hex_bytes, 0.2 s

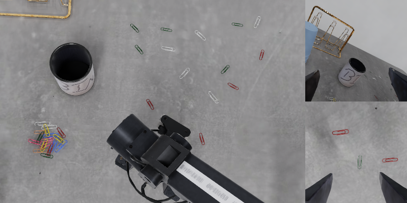R 50 811 81, -1 100 4, 86 3 -51, 61. L -257 647 66, 25 10 96, 81 -56 -15, 88. Camera 868, 6 96 27, 100 -6 0

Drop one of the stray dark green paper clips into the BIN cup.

8007FA8737E77F4806514800800800800800800000
